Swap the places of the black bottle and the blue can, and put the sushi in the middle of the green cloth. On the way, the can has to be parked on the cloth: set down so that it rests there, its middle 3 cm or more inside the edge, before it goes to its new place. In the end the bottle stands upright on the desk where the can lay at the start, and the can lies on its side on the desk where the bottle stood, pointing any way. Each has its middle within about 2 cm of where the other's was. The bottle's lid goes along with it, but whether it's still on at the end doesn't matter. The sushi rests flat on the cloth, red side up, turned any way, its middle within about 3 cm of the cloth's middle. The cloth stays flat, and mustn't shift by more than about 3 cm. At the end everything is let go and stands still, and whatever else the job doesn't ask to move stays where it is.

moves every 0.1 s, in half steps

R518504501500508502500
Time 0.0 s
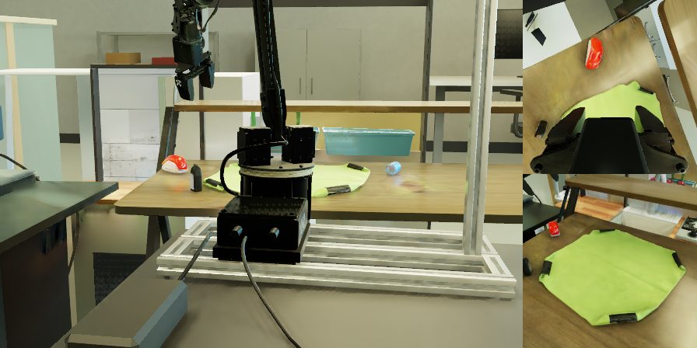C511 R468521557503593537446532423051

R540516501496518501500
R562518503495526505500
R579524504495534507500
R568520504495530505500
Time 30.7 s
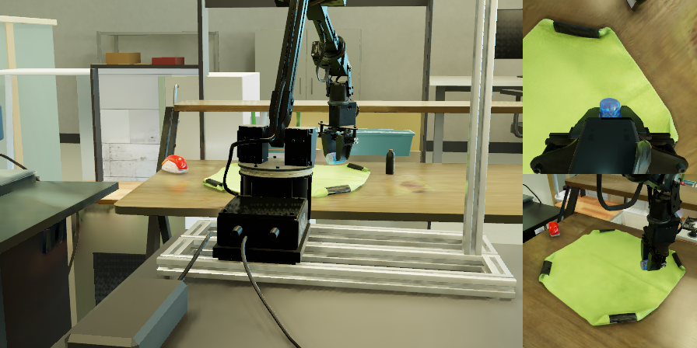C511 R535552554499600503441497581020

R462498485500486500490
R441500479500478500490
R427502475500472500490
R426500472500470498490
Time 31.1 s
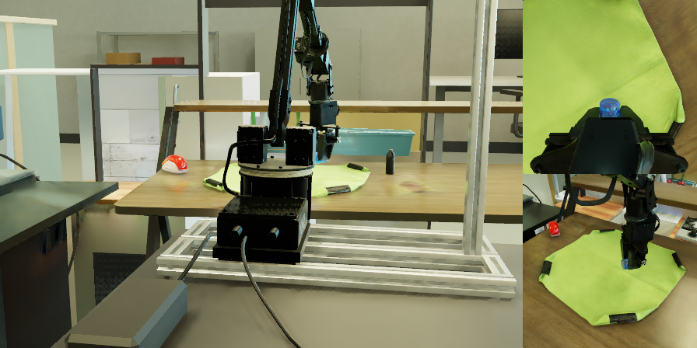C511 R524551550499600502431498573020

R452500483500480498490
R452502483500480500490
R443504478500474498490
R430502473500470498490
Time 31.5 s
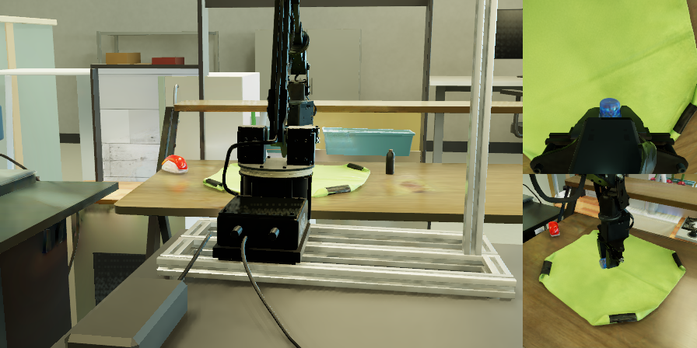C511 R515551546498600501424498565020

R450500483500478498490
R453502481500478498490
R441504475500474498490
R430504471500470500490
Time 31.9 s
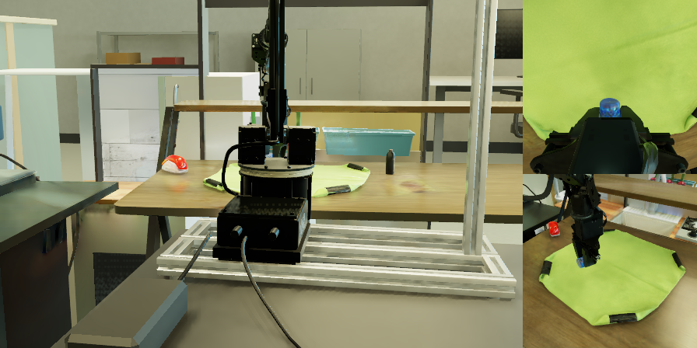C511 R502551542498600501414498551020

R448502483500478500490
R453502481502478498490
R441502475502474498490
R428504471500468498490
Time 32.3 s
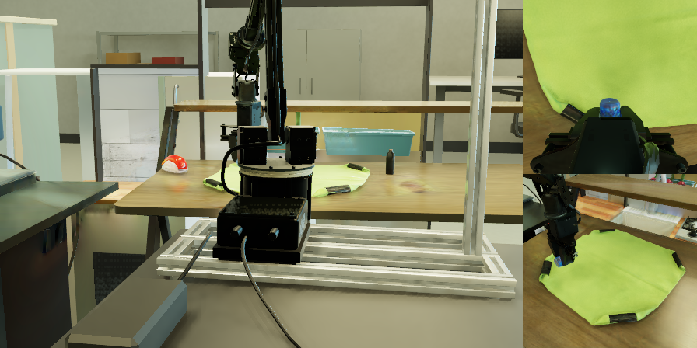C511 R492550538497600501409497540020

R451504481500478498490
R453506479500478498490
R443510476500474498490
R438512473500472498490
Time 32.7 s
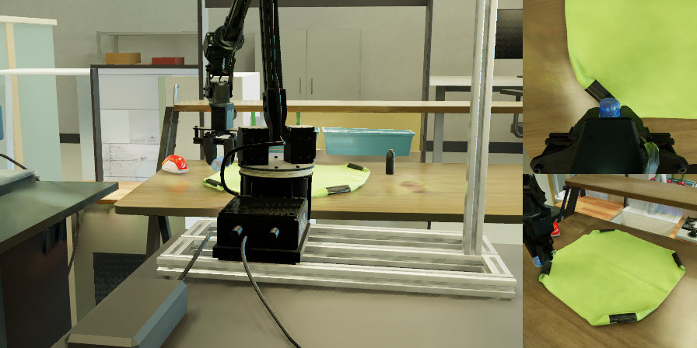C511 R479551534497600500403497524020

R453510479500478498490
R470522485500484498490
R480530488500488498490
R484532487498488498490
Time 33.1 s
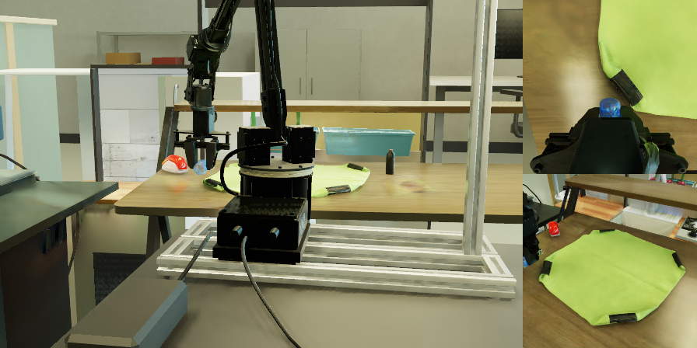C511 R472552532496600502401496515020

R486532487498490498490
R488528488499490496490
R494522491497492495490
R499522494498494498490
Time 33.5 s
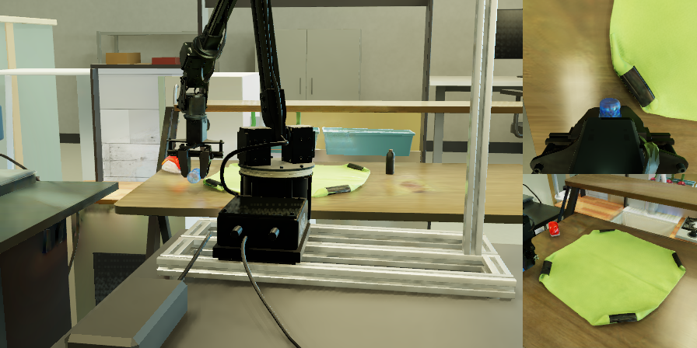C511 R470556531496600502401496512020

R503524496
R503526494
R503526494497496495490
R503520494497496495490
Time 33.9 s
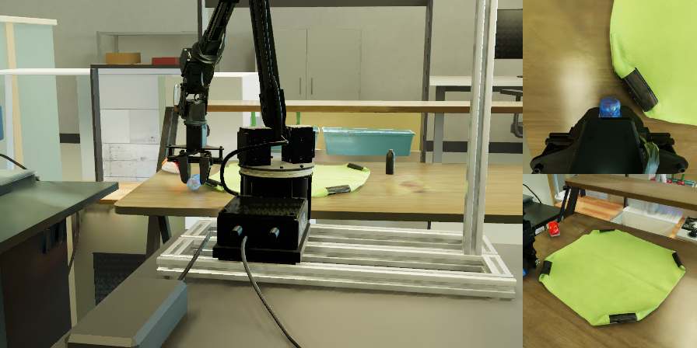C511 R470558530496600502401496512020

R505516497498496498524
R502512498500496498524
R503512496498496498516
R503512496
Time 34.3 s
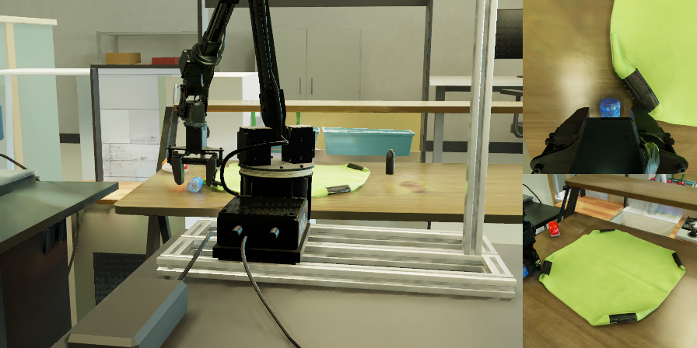C511 R470559530496600502401496512043

R503510496
R503508496
R502504498
hold
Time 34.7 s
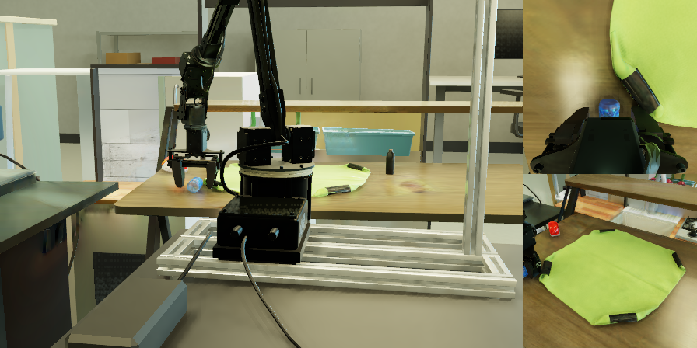C511 R470560530497600501401497511043

hold
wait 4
R500480500500500498508
R498460498500500500508
R492440523504486503505
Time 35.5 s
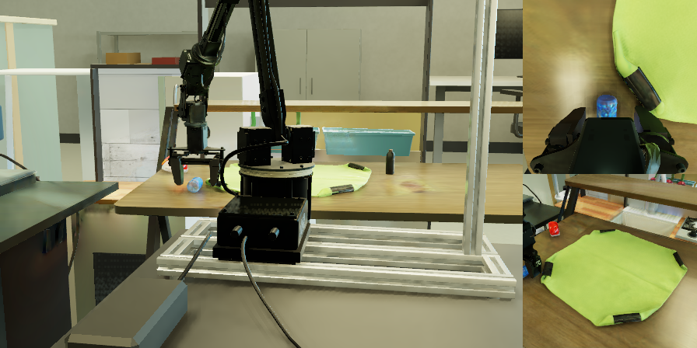C511 R470557530498600500400498507050

R481426547509472504500
R476446567511472504500
R477468573509472504500
R484484558506478503500
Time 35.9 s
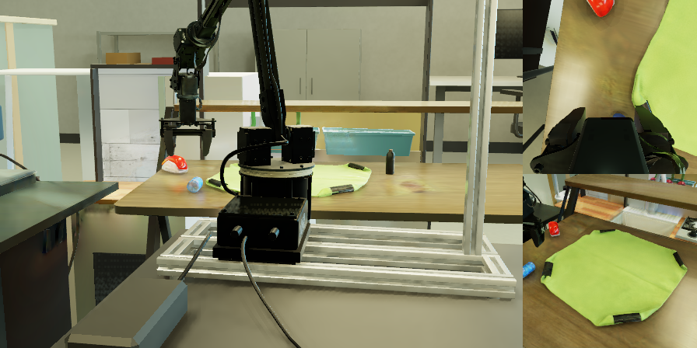C511 R465547541495600507401496484051

R484496554502480500500
R480496566504474503500
R485498558504480503500
R488502557502482502500
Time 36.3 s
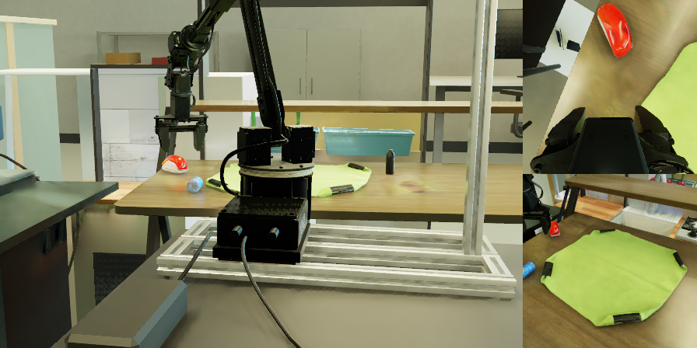C511 R460547552494599509406497465051

R484500566504474503500
R486500556504480503500
R489504549502486502500
R490502547502484502500
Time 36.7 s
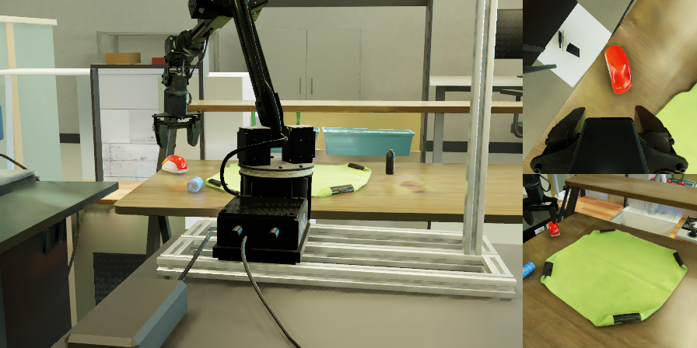C511 R457547563493599511414500449051

R488502543501486504500
R490504533501490504500
R493502525499494504500
R496502520499494504500
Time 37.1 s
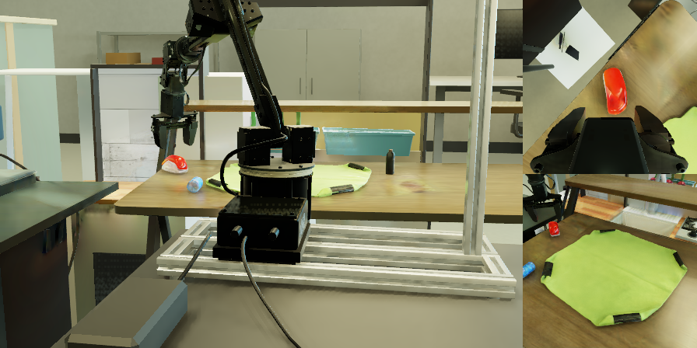C511 R455548569492599512420501441051

R497504516499496504500
R498504514499498504500
R498504514499496504500
R498502514499496504500
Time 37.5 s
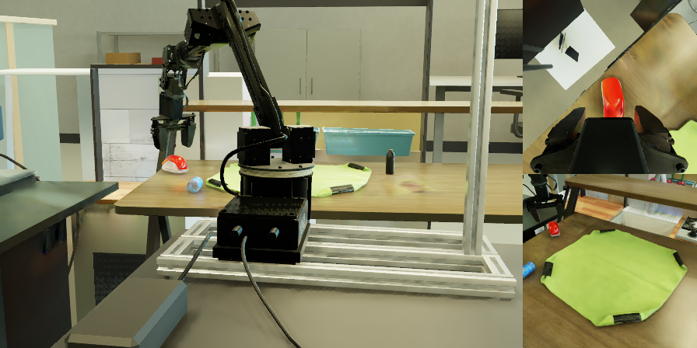C511 R454549571491599513423501437051

R498504514499496504500
R501502508
R501498504
R502496502
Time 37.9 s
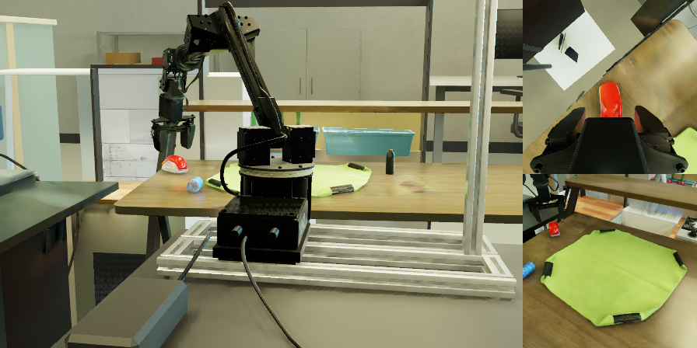C511 R454550573490599513424501435051

R502496500
R504498501
R500496500
R502496500
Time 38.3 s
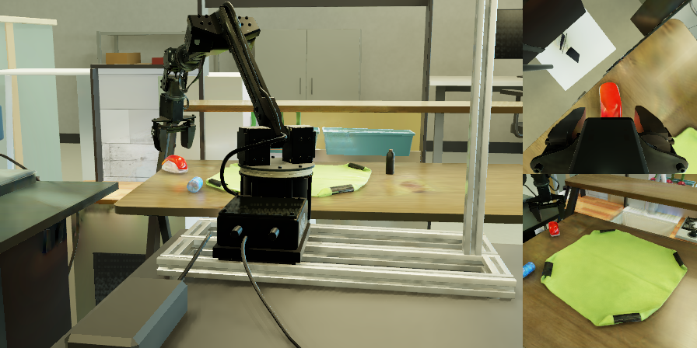C511 R454550573489599513424500435051

hold
hold
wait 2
R498512500
R496528501
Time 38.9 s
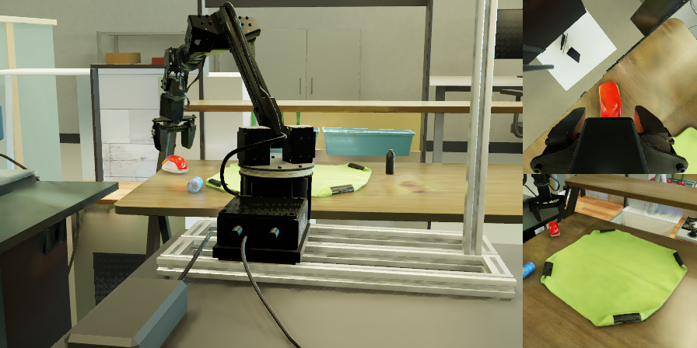C511 R454550573489599512424500436051

R496542499
R496554497
R498542498498500500494
R499532496498500500494
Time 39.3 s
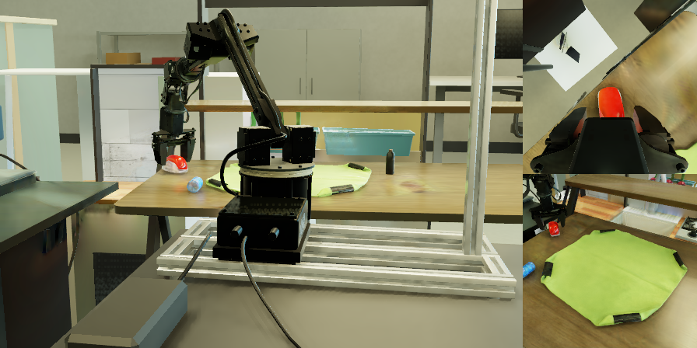C511 R453557573489599512423499436047

R498518498500500500467
R498510498500500500470
R500506500500500500484
R498508498500500500490
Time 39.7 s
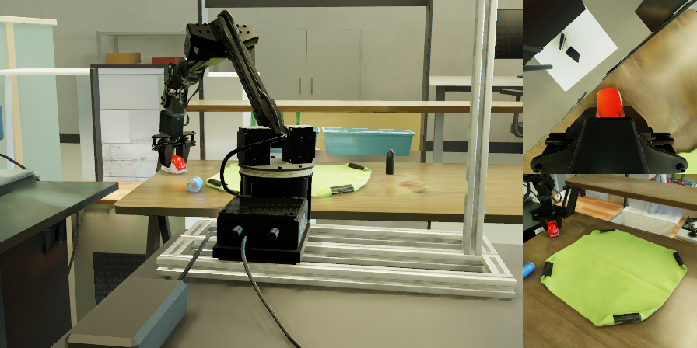C511 R453558573489599512423499436026

R498508498500500500490
R498506498500500500490
R498486498
R500468498
